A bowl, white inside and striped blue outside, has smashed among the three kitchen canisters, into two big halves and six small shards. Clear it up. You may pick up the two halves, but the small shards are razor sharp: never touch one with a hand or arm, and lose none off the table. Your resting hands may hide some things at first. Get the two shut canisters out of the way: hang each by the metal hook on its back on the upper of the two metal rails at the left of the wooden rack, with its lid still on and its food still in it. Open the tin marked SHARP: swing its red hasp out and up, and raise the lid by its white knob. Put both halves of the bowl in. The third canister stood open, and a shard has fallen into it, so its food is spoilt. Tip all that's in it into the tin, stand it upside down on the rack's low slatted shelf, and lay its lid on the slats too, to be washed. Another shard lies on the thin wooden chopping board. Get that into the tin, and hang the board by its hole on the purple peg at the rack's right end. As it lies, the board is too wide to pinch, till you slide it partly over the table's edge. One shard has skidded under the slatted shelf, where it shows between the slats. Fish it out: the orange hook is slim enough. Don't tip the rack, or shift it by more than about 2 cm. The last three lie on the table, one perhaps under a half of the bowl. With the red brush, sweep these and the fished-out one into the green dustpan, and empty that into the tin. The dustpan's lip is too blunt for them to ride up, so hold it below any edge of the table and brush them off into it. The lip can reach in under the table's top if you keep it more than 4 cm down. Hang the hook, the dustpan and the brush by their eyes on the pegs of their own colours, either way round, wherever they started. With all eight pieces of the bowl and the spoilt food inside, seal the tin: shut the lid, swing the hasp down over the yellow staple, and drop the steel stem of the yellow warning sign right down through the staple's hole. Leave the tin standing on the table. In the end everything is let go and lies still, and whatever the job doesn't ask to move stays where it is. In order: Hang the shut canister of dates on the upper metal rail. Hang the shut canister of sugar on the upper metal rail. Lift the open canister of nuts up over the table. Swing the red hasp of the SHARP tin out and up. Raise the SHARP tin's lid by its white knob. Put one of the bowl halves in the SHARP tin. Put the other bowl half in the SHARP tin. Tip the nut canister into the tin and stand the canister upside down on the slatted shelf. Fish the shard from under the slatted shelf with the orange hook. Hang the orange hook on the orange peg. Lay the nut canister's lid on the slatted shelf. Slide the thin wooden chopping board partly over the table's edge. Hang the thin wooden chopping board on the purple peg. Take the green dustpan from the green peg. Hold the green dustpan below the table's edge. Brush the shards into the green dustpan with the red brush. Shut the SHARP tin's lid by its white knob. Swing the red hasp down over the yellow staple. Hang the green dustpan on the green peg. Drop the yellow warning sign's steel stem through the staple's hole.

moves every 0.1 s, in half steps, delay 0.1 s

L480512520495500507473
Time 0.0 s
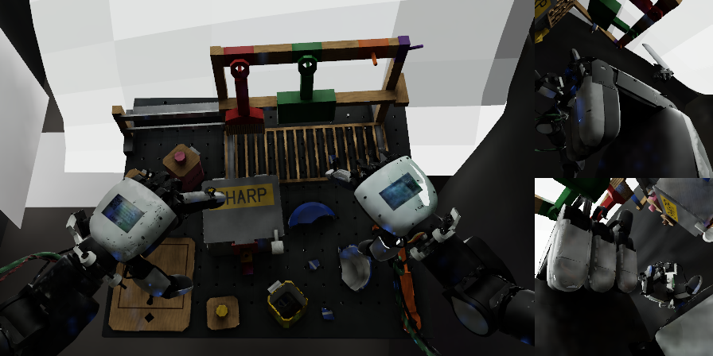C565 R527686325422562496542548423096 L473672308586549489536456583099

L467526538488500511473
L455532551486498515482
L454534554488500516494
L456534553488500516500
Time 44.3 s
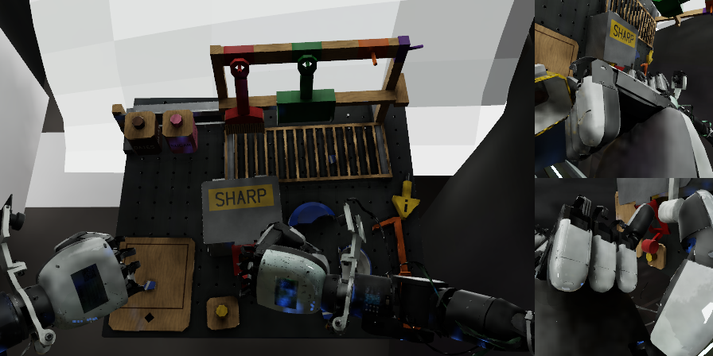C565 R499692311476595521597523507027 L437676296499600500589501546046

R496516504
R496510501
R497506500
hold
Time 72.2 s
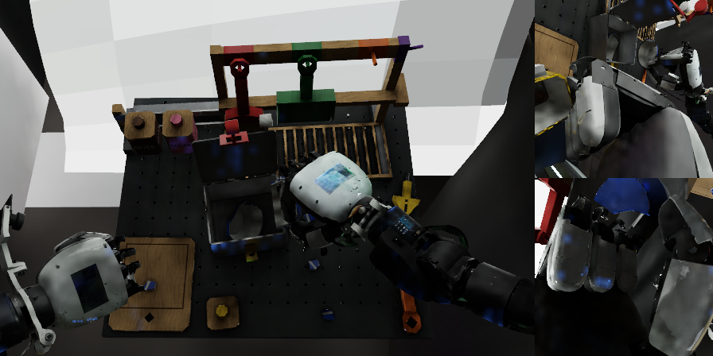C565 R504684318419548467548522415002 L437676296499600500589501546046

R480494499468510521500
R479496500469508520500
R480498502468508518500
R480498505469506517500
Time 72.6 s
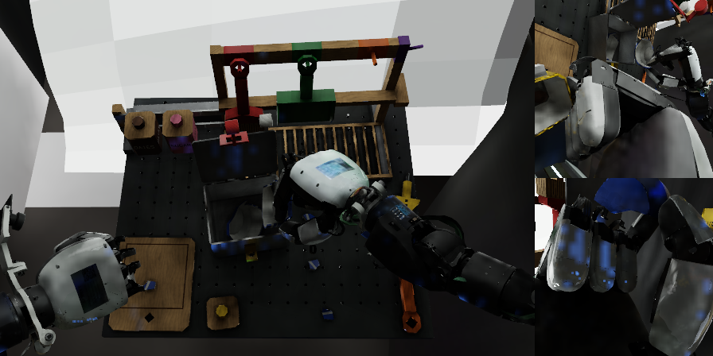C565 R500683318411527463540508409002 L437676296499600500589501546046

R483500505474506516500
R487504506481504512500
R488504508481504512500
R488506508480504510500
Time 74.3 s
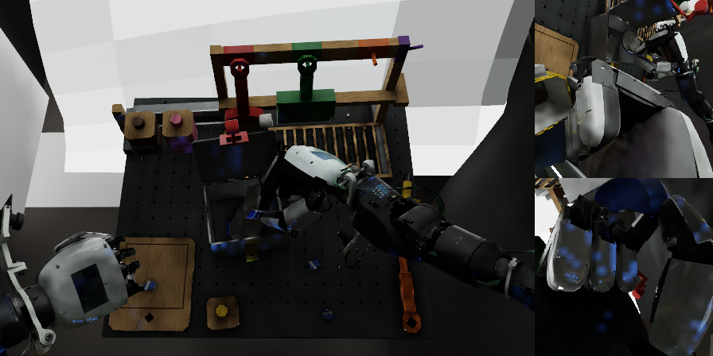C565 R494690323406503465534490407002 L437676296499600500589501546046

R500514503
R500514500
R500516500
R500518500
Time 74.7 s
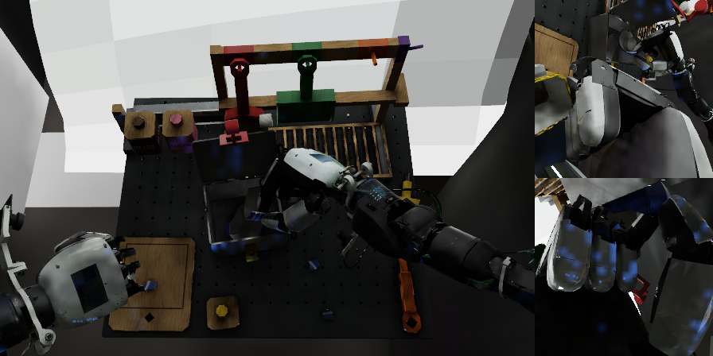C565 R494692324406503465534490407002 L437676296499600500589501546046

R499514501
R499508501
hold
hold
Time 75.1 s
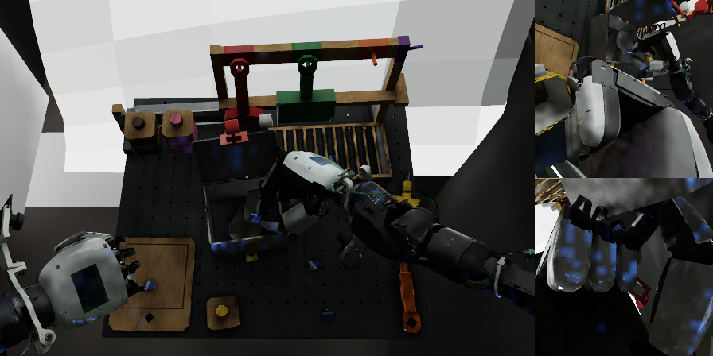C565 R494694324406503465535489407002 L437676296499600500589501546046

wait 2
R500500500500500500519 L525490510502504485490
R500500500500500500519 L551480521504508472490
R498472491497496500513 L560480522502508466490
R495444483496494501509 L558480523503508468490
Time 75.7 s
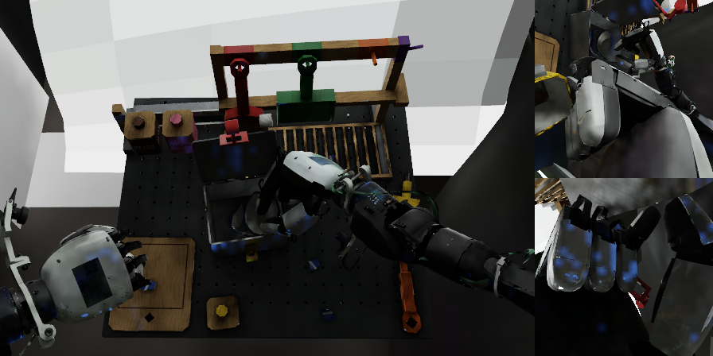C565 R494694323407503464535488407011 L444673299514599503590486542046

R497440484497494503506 L543488515500506476490
R496460466491490502505 L549486518501508475490
R495482440485482498505 L558480523505510469490
R497498430482480492500 L568478525505510463490
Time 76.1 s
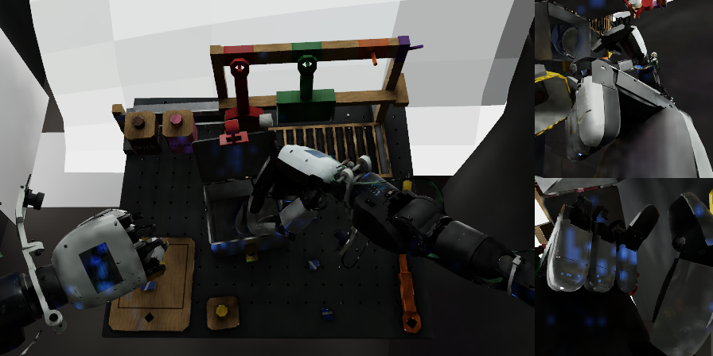C565 R492684317409497458542483411013 L454669303532595505587468537046

R503506438485484489500 L571480525505512463490
R507506451487490488500 L572480524504512462490
R511506461488494487500 L572480524504512462490
R512506471489500488500 L572480524504512462490
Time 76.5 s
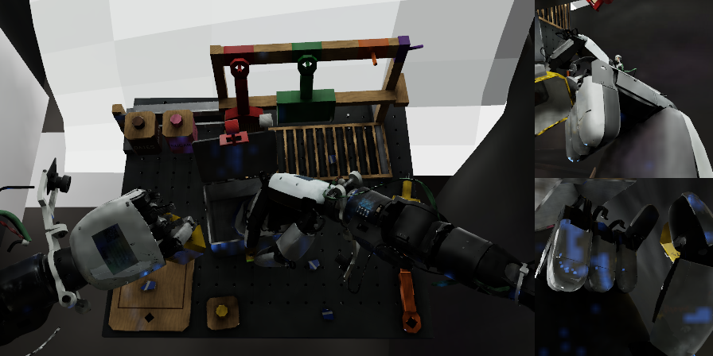C565 R492685306413498451547470417014 L466664308555583506579446529046

R513504478491504490500 L572480524505512463490
R513502491493510490500 L547488514501508477490
R513500499499514490500 L522498504500504492490
R511498509509514489500 L504500502
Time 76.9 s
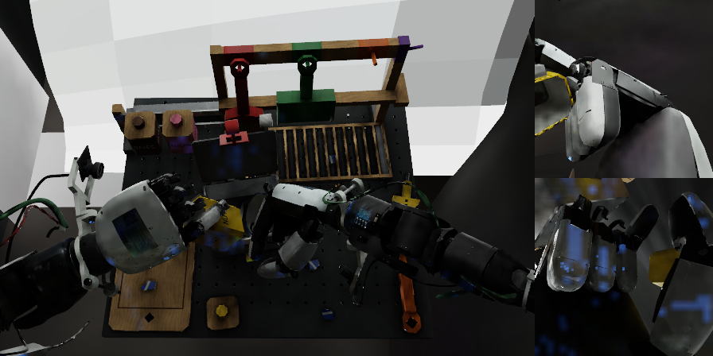C565 R493685304410498457540461417014 L476662311567574504571434524046

R511496515513514491500
R507484523514516498500
R506476527515518502500
R501464528519518507500
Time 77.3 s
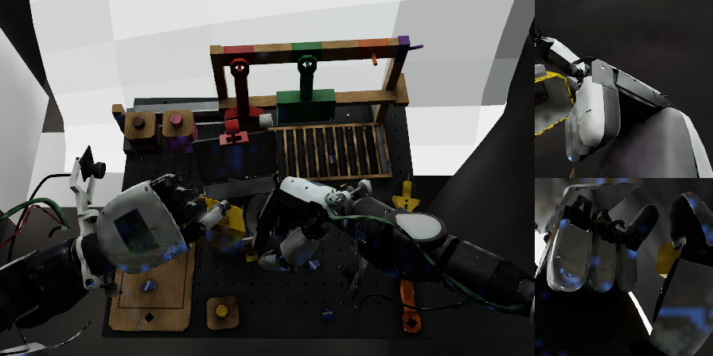C565 R494682308405502468529467410014 L476661311568573504571433524046

R499462525518514508500
R496470517515510505500
R497474511511506506500
R495474507509504508500
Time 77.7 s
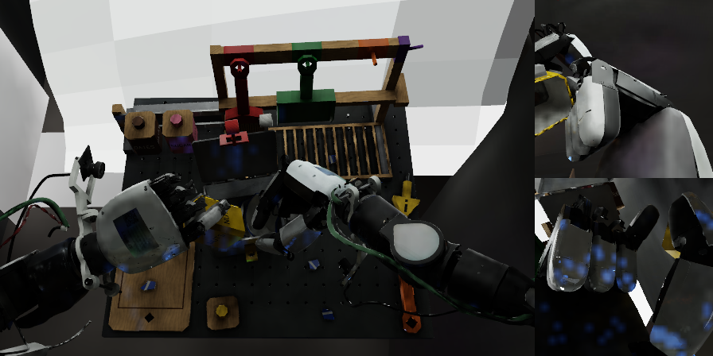C565 R493676312403499476523477405014 L476661311568573505571433524046

R498476507509504508500
R498480507508504506500
R498486504507502505500
R498486504505502503500
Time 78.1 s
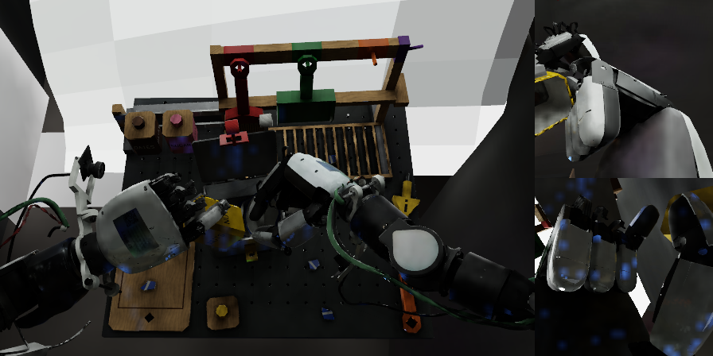C565 R492672314403494478522483404014 L476661312568573505571433524046

R500486503505502503500
R498484504507504505500
R500488503505502503500
R500494500
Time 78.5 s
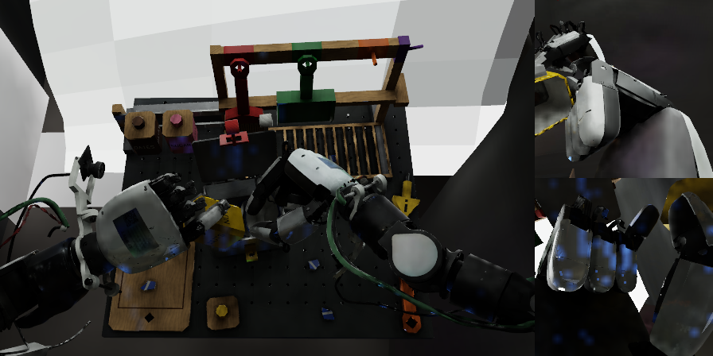C565 R491670314402493479521487403014 L476661312568573505571433524046

hold
hold
hold
R500498500500500500540
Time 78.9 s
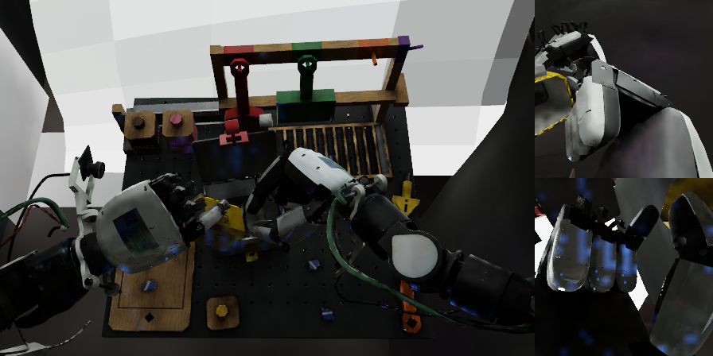C565 R492669314402493479521487403014 L476661312568573505571433524046

R500500500500500500540
R500500500500500500540
R500500500500500500532
R500500500500500500523
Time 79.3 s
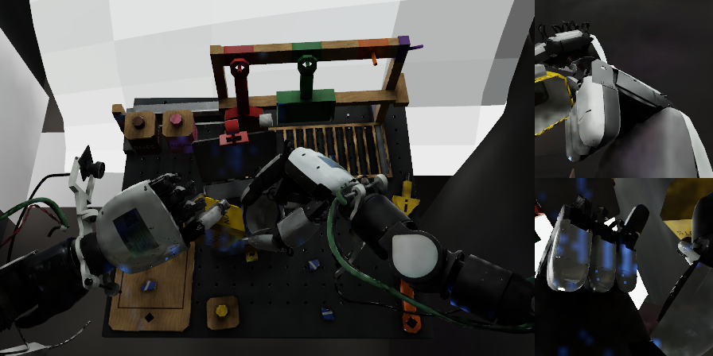C565 R491669314402493479521487403053 L476661312568573505571433524046

R501500501500500500515
R501500501500500500509
R501502501500502500506
R500500500500502500505
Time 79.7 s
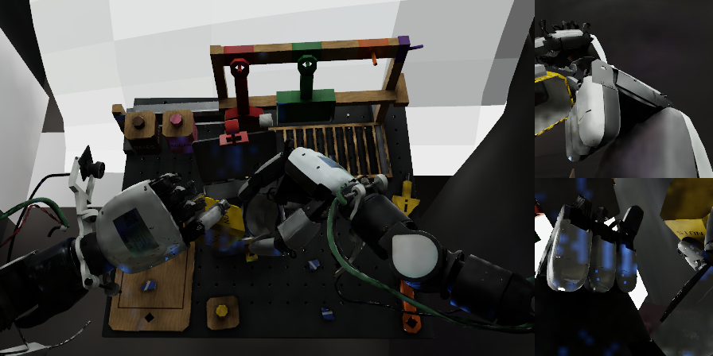C565 R491669314402493479521487403064 L476661312568573505571433524046

hold
hold
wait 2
R485500495500500497500
R472498490
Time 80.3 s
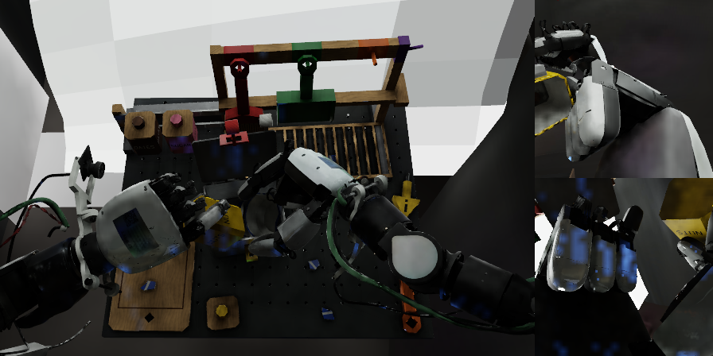C565 R492670315402495481520487403065 L476661312568573505571433524046

R465492485501500499500
R466494482
R475496487
R482498495
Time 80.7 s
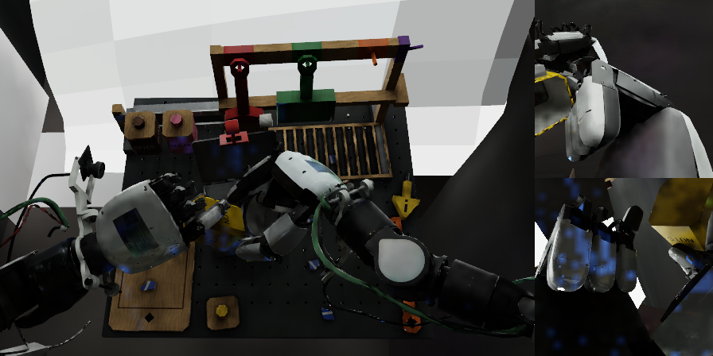C565 R487668312402495480520488403065 L476661312568573505571433524046

R483498496
R480498496
R479498495
R481498493
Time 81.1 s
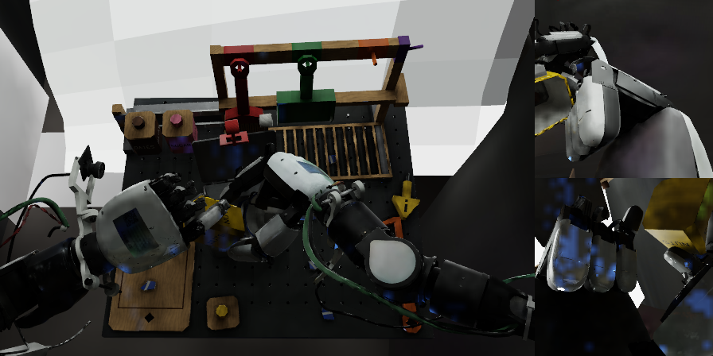C565 R484668312402495481520488403065 L476661312568573505571433524046

R482498495
R489498497
R493500495
hold
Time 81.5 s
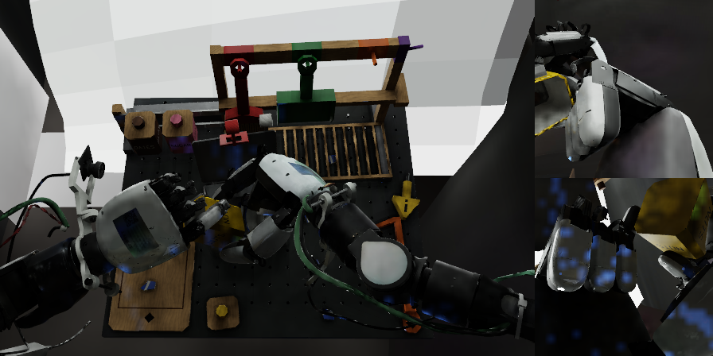C565 R482668312402495481520488403065 L476661312568573505571433524046

hold
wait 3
R497500500499498499460
R497500500499500499460
R500498503500500500460
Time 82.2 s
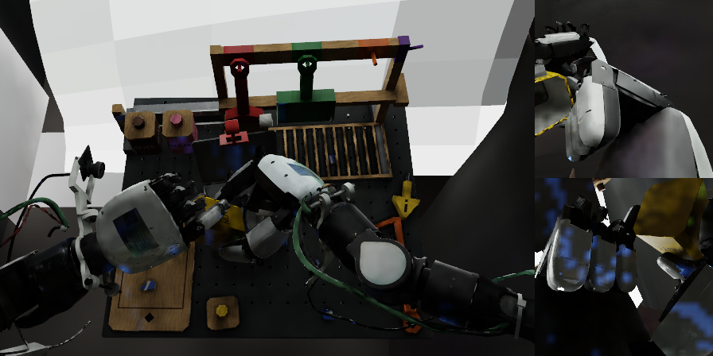C565 R482668311402496480520488403047 L476661312568573505571433524046

R500498500500500500460
R501498501500500500460
R500498503500500500460
hold
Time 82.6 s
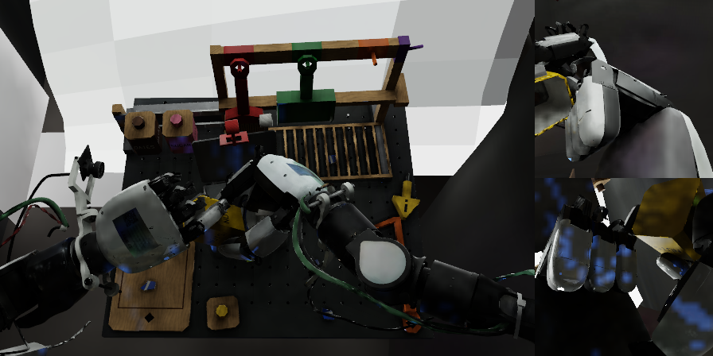C565 R482668311402496480520488403047 L476661312568573505571433524046

hold
hold
hold
L500500500500500500525
L500500500500500500525
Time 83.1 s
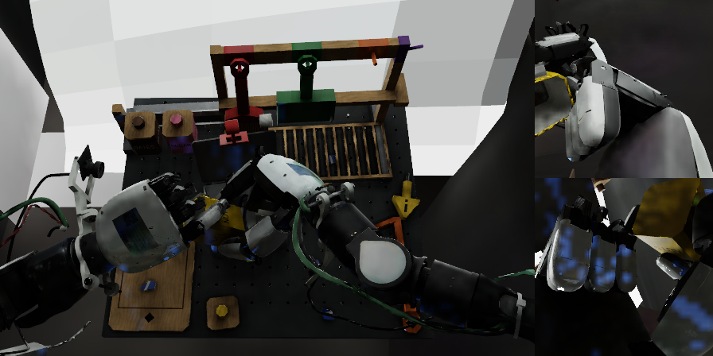C565 R482668311402496480520488403047 L476661312568573505570433524046

L500500500500500500520
L500500500500500500512
L500500500500500500508
L500500500500500500506
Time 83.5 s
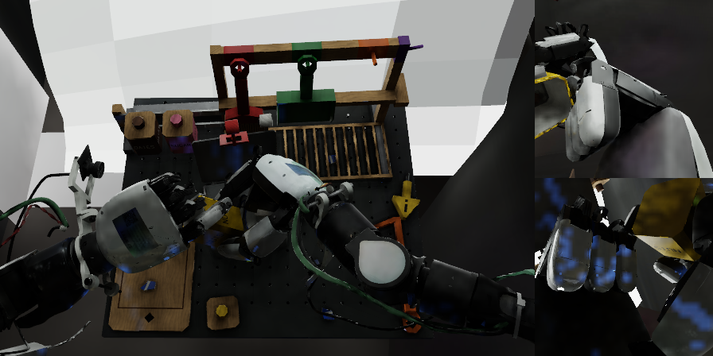C565 R482668311402496480521488403047 L476661312568573505570433524060

L500500500500500500505
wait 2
L486484499
L469468498
L456454502
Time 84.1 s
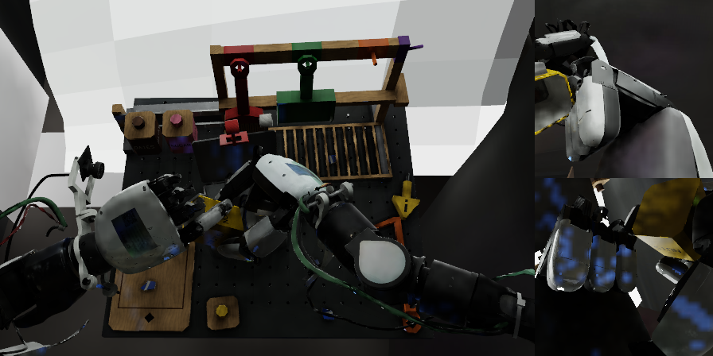C565 R482668311402496480521488403047 L474659311568573503571434524061

L452450503
R512508511513506494490 L467468505
R524516521526512487490 L483486508
R531522523532514482490 L494498503
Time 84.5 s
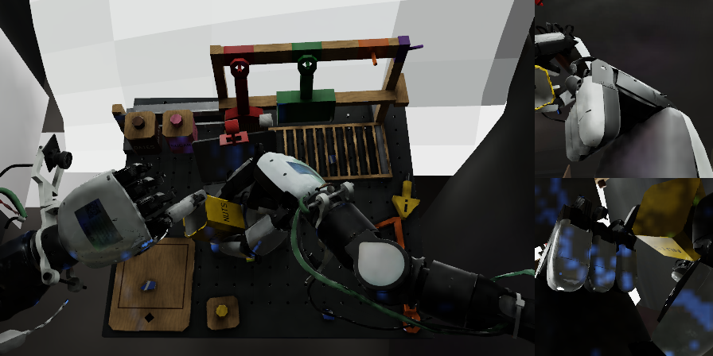C565 R484669314401502483517496401047 L468653311568573505570433524061

R530522519532514482490
R530522522532514482490
R530522522531514483490
R530522522531514483490
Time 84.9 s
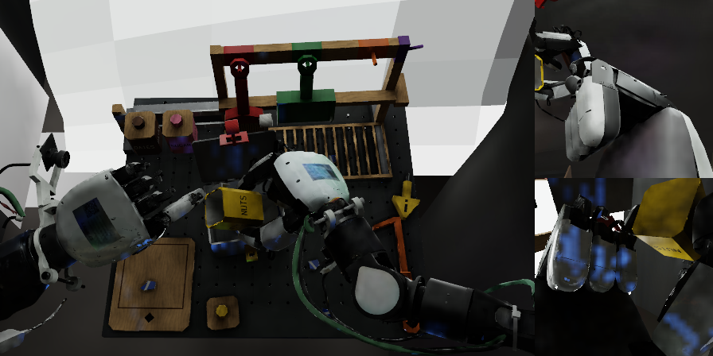C565 R491673320401516496506517402047 L468653311568573505570433524061

R526522520532512482490
R524522518532512482490
R523524520531512483490
R526524523532514485490
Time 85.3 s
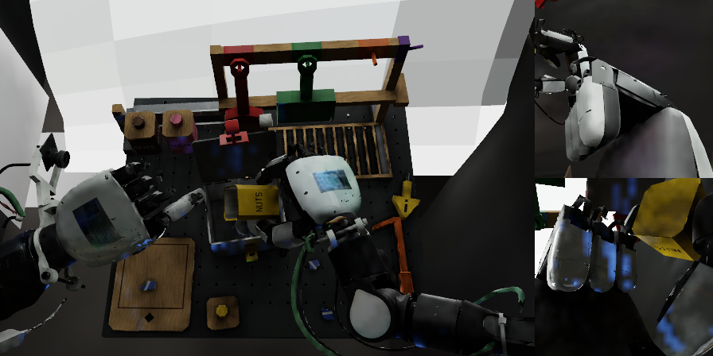C565 R496677324404528509502538407047 L468653311568573505570433524061

R528524526534514483490
R515518514519508488490
R512516511516506491490
R515512514520508490490
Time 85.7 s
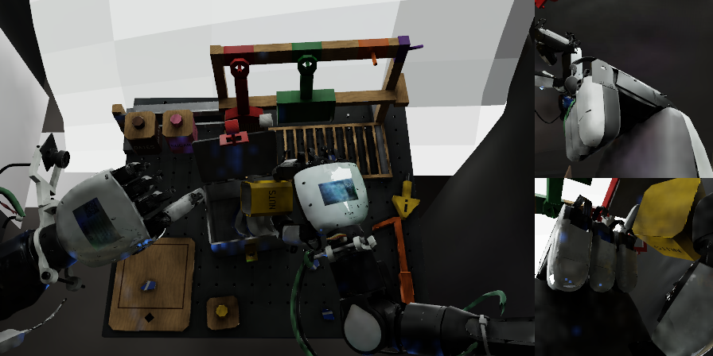C565 R500680327408534521500553415047 L468653311568573505570433524061

R517512517520510490490
R509510508512506495490
R504508504509502495490
R507508507510504493490
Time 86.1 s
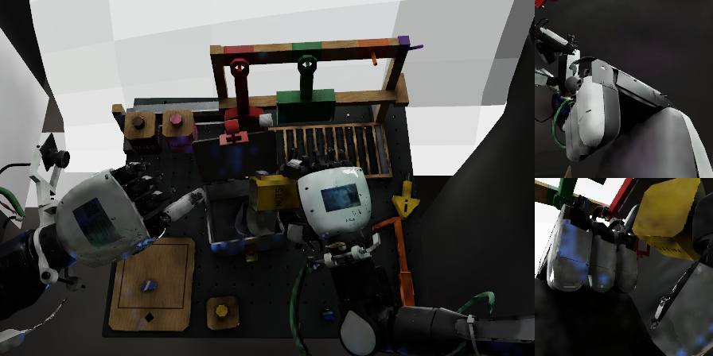C565 R503683330411536529499561421047 L468653311568573505570433524061

R509508510512504495490
R509508508512504495490
R509508508513504494490
R508508506512504495490
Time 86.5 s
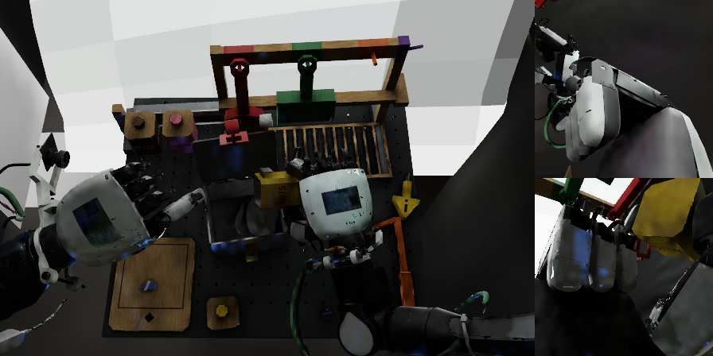C565 R505683332414537534499567426047 L468653311568573505570433524061

R503504503506504497490
hold
hold
hold
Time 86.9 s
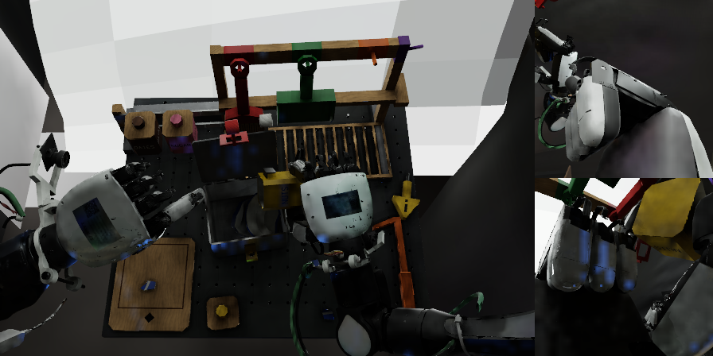C565 R506684332415537536499569427047 L468653311568573505570433524061

hold
hold
hold
R490500498501498486490 L470506500498494507500
R483498496503498473490 L442514498496488514500
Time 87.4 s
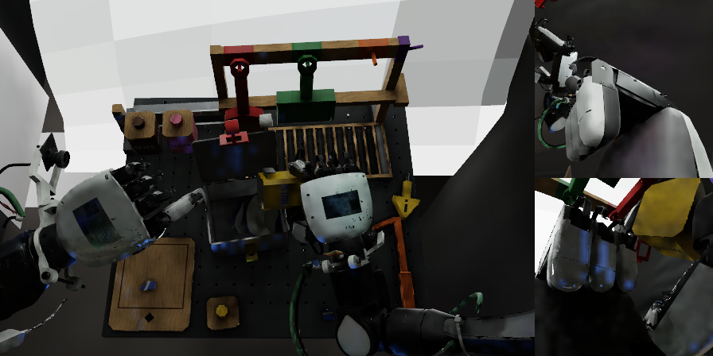C565 R506685333417541538502569428047 L467653311567574505571434524061

R479496495501496480490 L439512501496488514500
R474496491501496480490 L433514501496486517500
R475498493502498472490 L426516499496484520500
R476496494500498479490 L436514498496486517500
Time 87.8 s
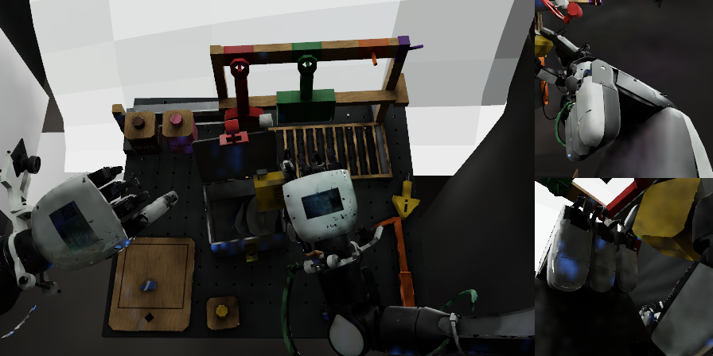C565 R503684332427556539515569430047 L455656311559580508575442532061

R474496491500496482490 L434512498496486514500
R478496493501498475490 L429514496496486517500
R478498493500498479490 L441514497498488515500
R474494491501496477490 L463504501500492508500
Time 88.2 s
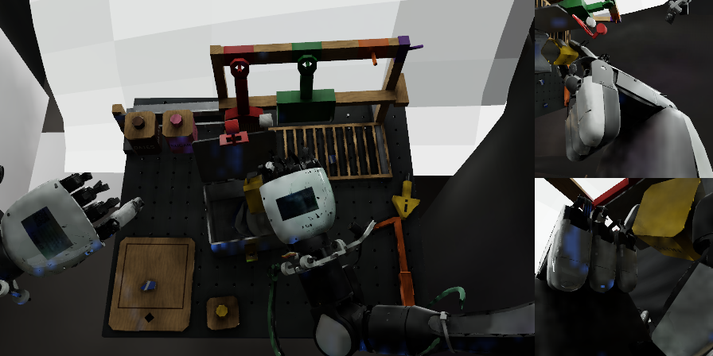C565 R500683332436566539527567430047 L444659310549586511577451540061

R475494493505498469490 L486502499
R472492493505498466490 L496500501
R468492491505496466490
R467492490503496468490
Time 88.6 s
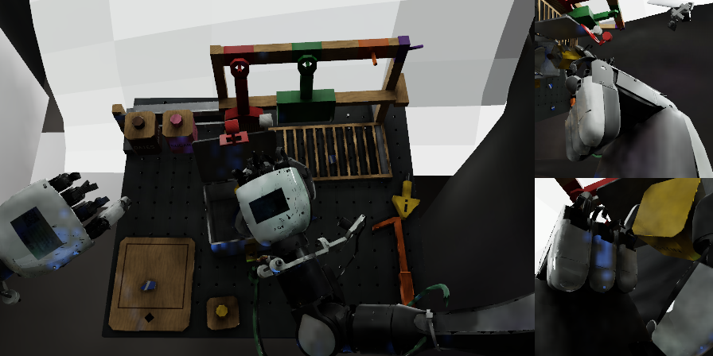C565 R497682331455579543543561433047 L443659310549587511577451541061

R467492490502496466490
R467494490503496465490
R467496490505496466490
R475500493501498483490
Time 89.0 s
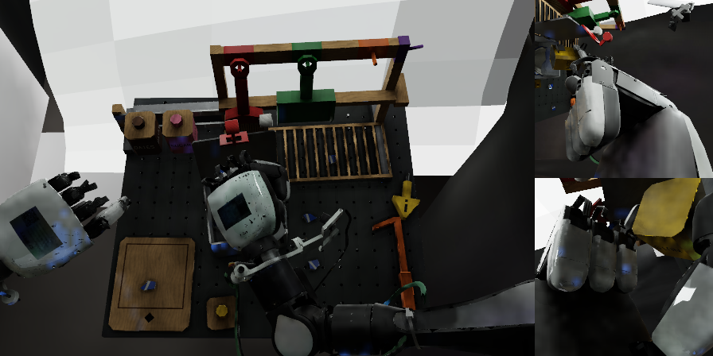C565 R492680330477586546557550435047 L442659310549587511577451541061

R479502495499498484490
R485500498503500476490
R483500499504498478490
R478500496503498479490
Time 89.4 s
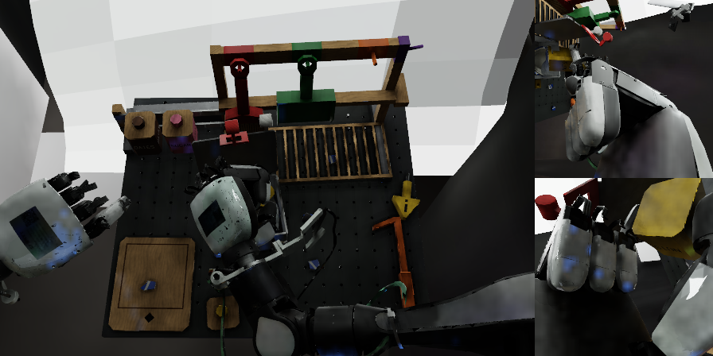C565 R490680329489587547564543436047 L442659310548587511577451541061

R479500495503498476490
R478500496503498479490
R485500498501498489490
R490500498
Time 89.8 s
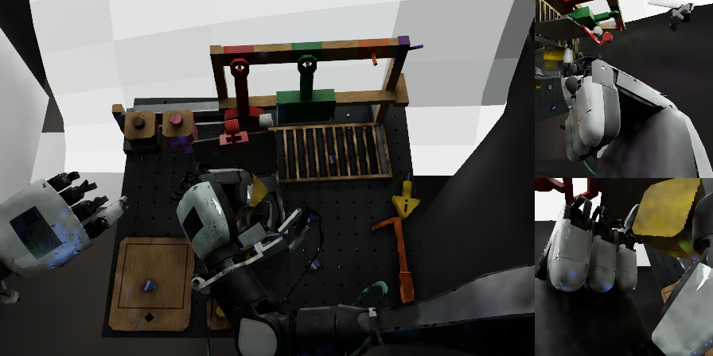C565 R486679328501587549570534438047 L442659310548587511577451541061

hold
hold
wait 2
R511480503498498489490
R520460504494498478490
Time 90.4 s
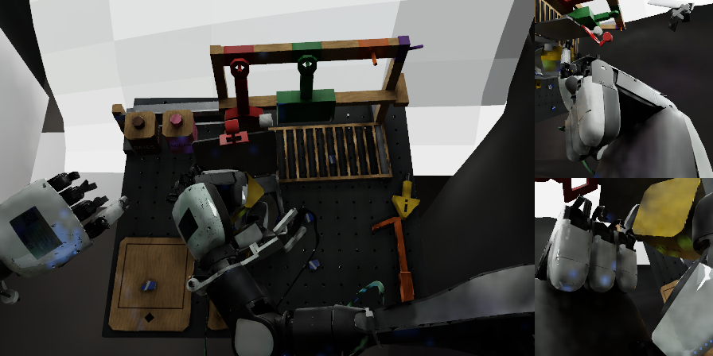C565 R486679329504588548572531438047 L442659310548587511577451541061

R524466506492492473490
R527482506489490470490
R527498506489486470490
R524502506487482471490
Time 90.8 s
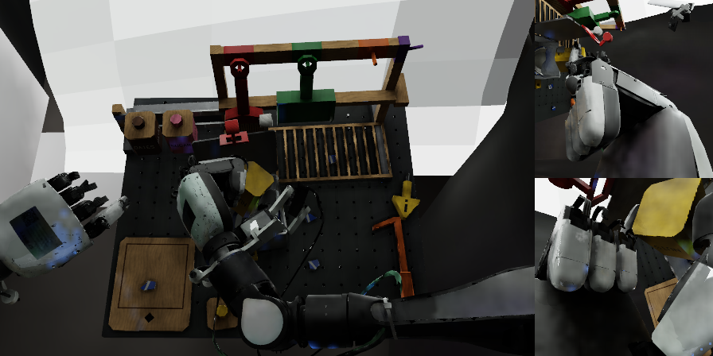C565 R491674330521587544580510441047 L442659310548587511577451541061

R521504505489476472490
R518502508493474477490
R519508510494470481490
R519514510492468483490
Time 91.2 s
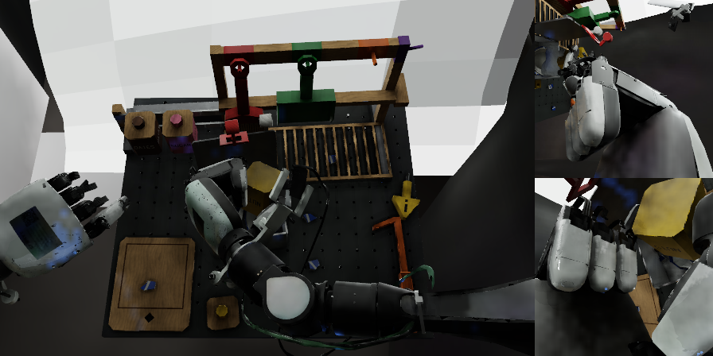C565 R493675331528585544590492458047 L442659310548587511577451541061

R524516508494466487490
R525516510495466491490
R531514507497464494490
R534514505499464499490
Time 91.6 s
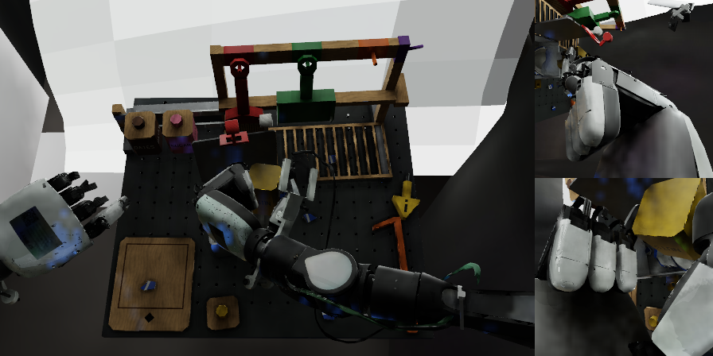C565 R494677331522584550597484484047 L442659310548587511577451541061

R542512502500464500490
R545506500501464501490
R551504503504466504490
R553504509505468509490
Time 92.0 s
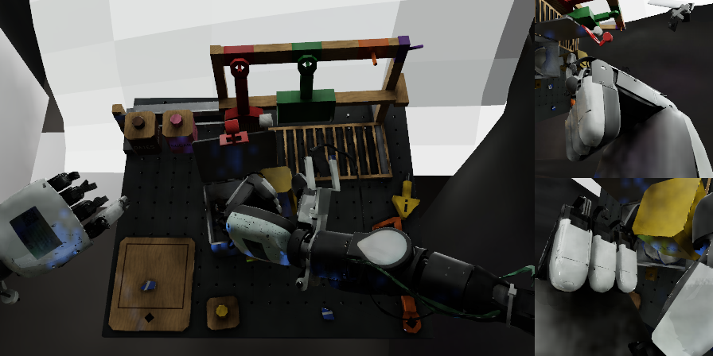C565 R499678331506582557598485512047 L442659310548587511577451541061

R556514533505476512490
R558522556506482513490
R547522552504490510490
R532528554507496510490
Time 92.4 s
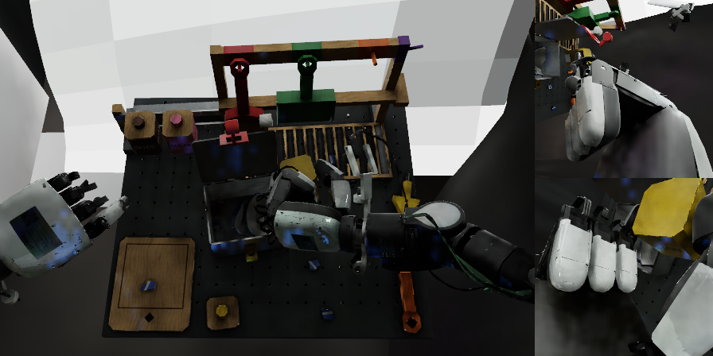C565 R510680339492579561597491524047 L442659310548587511577451541061

R515530556509494513490
R508536554506494513490
R506526537504498507490
R501528526503500506490
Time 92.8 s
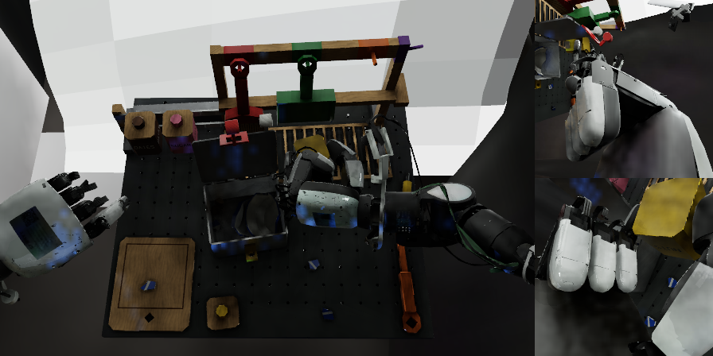C565 R513685349485574565597496526047 L442659310548587511577451541061

R496530520503498506490
R492532518503498506490
R495526518
R496524514503498503490
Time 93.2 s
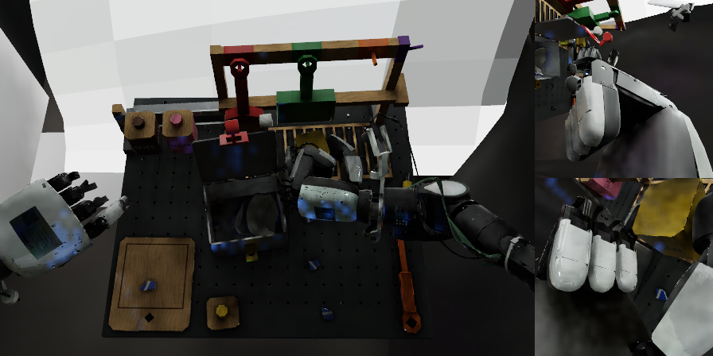C565 R513690352482572567596499527047 L442659310548587511577451541061

R498514510
R498514504
R499514501
R499516501
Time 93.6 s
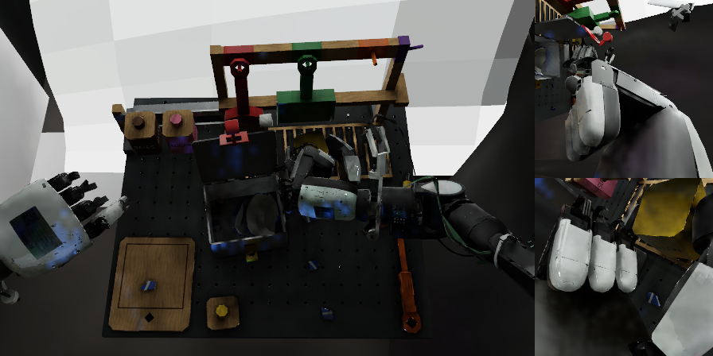C565 R512692354481571568596499528047 L442659310548587511577451541061

R500518500
R500516500
R499508499
hold
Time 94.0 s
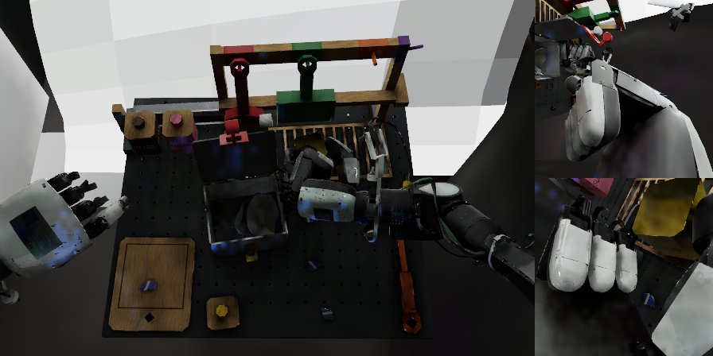C565 R512695354481571568596499528047 L442659310548587511577451541061

hold
hold
R500502500499500501526
R500502500500500503526
